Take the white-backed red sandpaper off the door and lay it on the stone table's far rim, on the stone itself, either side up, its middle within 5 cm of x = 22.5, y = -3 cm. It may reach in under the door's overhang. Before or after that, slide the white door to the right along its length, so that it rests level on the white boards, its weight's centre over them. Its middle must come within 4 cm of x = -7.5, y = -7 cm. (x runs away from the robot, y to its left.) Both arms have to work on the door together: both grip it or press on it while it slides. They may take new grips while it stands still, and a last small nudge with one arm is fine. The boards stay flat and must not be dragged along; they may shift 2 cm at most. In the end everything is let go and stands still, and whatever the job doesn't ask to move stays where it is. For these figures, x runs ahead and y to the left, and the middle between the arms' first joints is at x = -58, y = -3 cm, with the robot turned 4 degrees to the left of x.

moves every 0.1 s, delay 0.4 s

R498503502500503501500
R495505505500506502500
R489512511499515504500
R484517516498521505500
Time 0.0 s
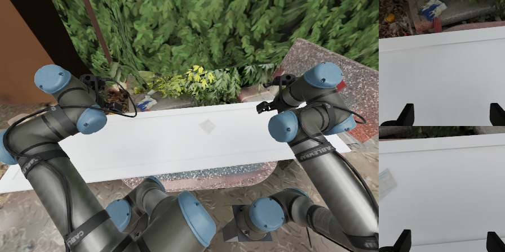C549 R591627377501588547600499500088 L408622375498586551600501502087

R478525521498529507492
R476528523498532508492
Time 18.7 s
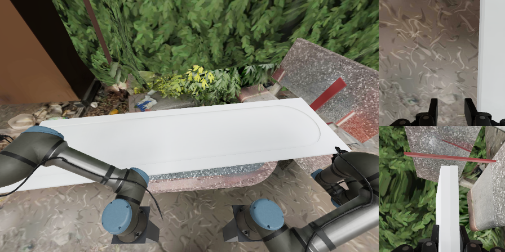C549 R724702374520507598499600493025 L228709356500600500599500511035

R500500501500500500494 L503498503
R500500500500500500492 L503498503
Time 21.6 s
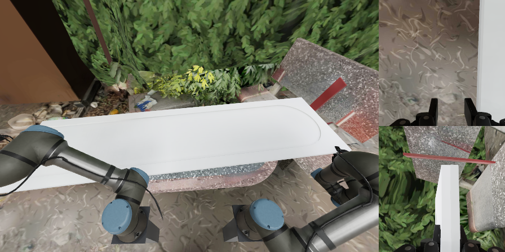C549 R725702375521507598499600493021 L229709356499600500599501511035

R508499499 L511498505
R508499500 L511498504
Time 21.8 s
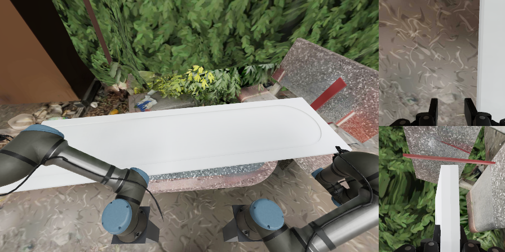C549 R726702375520507598499600493021 L230709356500600500599500511035

R508499500 L511498504
R508499500 L510498505
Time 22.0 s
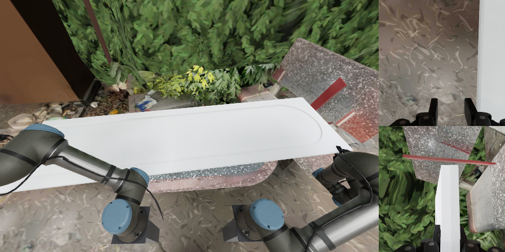C549 R728702375520507598499600493021 L232709356500600500599500511035

R508499499 L510498505
R508499500 L511499505
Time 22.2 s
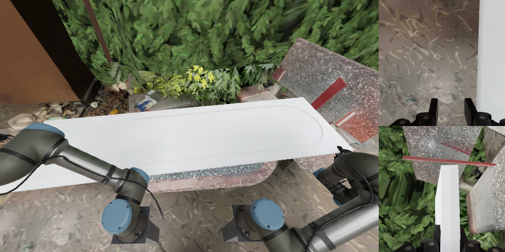C549 R729702375521507598499600493021 L233709356499600500599501511035

R508499500 L511499504
R508499500 L511499504
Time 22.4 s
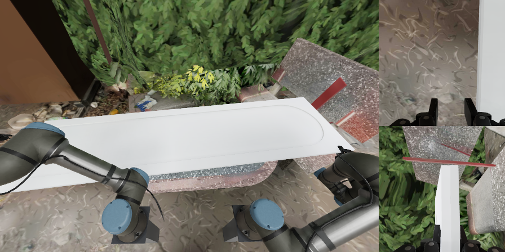C549 R730702376521507598499600493021 L234709356499600500599501511035

R508499500 L511499505
R508499499 L511498505
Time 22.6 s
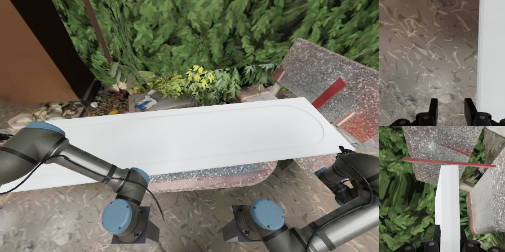C549 R732702376520507598499600493021 L235708357499600500599501511035

R507499499 L511498505
R507499499 L511498505
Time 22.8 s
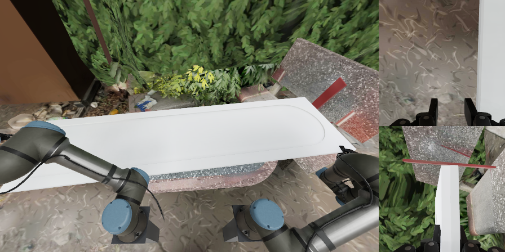C549 R733702376521507598499600493021 L237708357499600500599501511035

R508499500 L511499505
R508499500 L511499505
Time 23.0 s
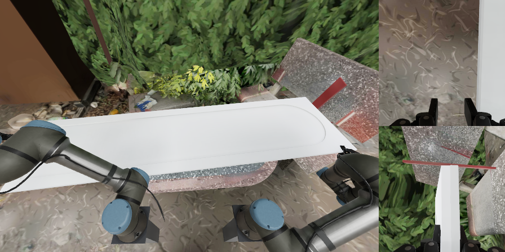C549 R734702376521507598499600493021 L238709357499600500599501511035

R508499500 L511499504
R507499500 L511499504
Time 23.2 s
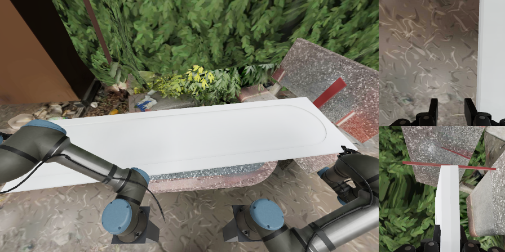C549 R736702376521507598499600493021 L239708357499600500599501511035

R508499500 L511499504
R508499500 L511499505
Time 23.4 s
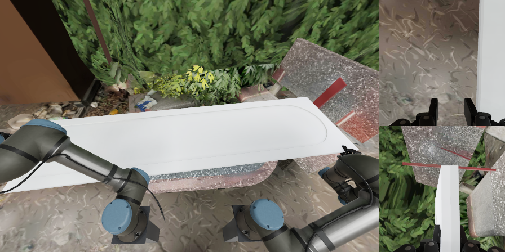C549 R737702376521507598499600493021 L241708357499600500599501511035

R508499500 L511499505
R507499499 L511498505
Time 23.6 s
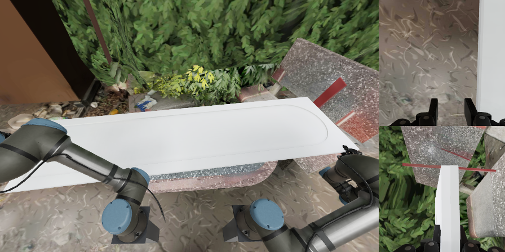C549 R738702376521507598499600493021 L242708357499600500599501511035

R507499499 L511498505
R508499499 L511499505
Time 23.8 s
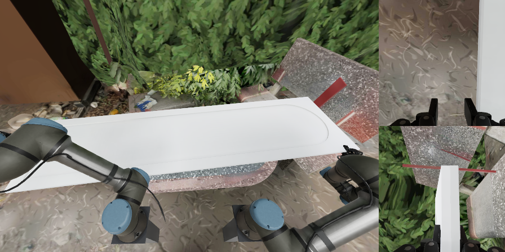C549 R739702377521507598499600493021 L243708357499600500599501511035

R508499500 L511499504
R508499500 L512499504
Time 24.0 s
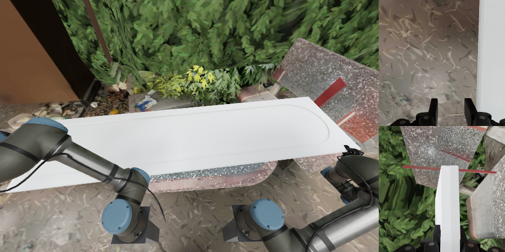C549 R741702377521507598499600493021 L244708358499600500599501511035

R508499500 L511499504
R508499500 L511499505
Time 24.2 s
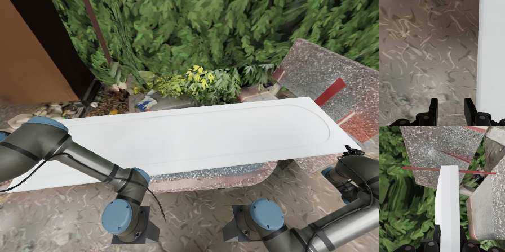C549 R742702377521507598499600493021 L246708358499600500599501511035

R508499500 L511499505
R508499500 L511499505
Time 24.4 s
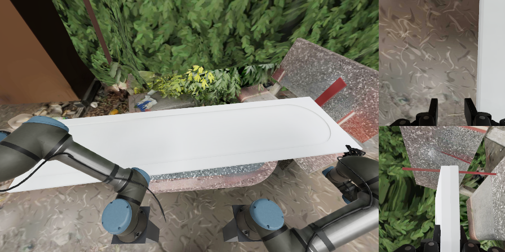C549 R743702377521507598499600493021 L247708358499600500599501511035

R507499499 L511499504
R507499499 L511499504
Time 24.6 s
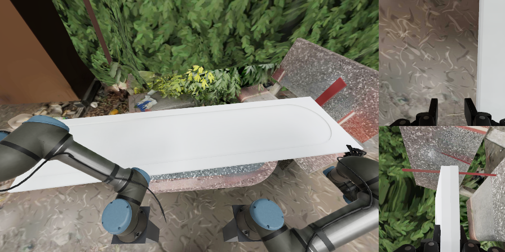C549 R745702377521507598499600493021 L248708358499600500599501511035

R508499499 L512499504
R508499500 L512499504
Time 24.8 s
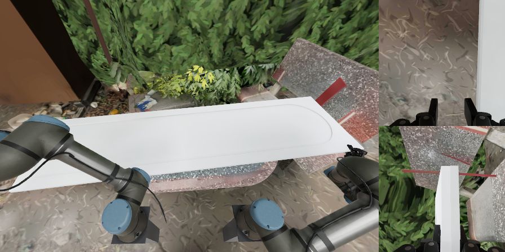C549 R746702377521507598499600493021 L249708358499600500599501511035

R508499500 L512499505
R507499500 L511499504
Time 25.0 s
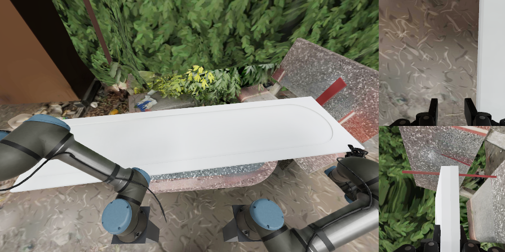C549 R747702378521507598499600493021 L251708358499600500599501511035

R508499500 L511499505
R507499500 L511499504
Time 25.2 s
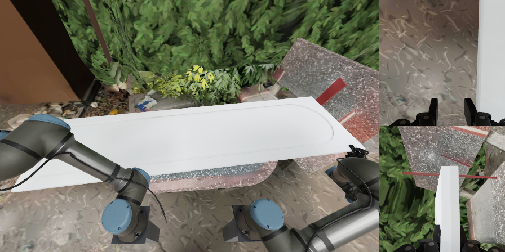C549 R749702378521507598499600493021 L252708358499600500599501511035

R508499500 L512499505
R507499499 L512499504
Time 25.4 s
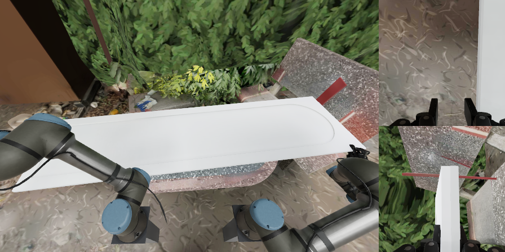C549 R750702378521507598499600493021 L253708359499600500599501511035

R508499499 L512499505
R507499499 L512499504
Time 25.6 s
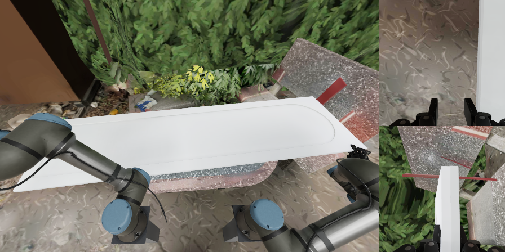C549 R751702378521507598499600493021 L255708359499600500599501511035

R508499500 L512499504
R507499500 L512499504
